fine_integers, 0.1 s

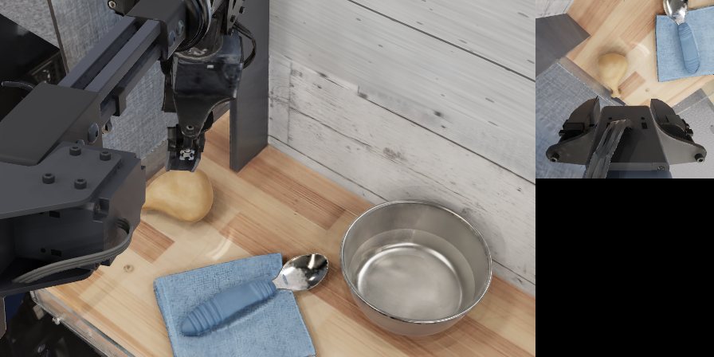R 337 181 129, -6 16 -98, -73 -68 -6, 52. Camera 9 -156 611, 52 40 -76, 61 -79 0
33693,18128,12872,-27657,11931,1856,5180

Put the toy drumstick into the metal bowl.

34492,19363,10011,-25268,14642,2508,5180
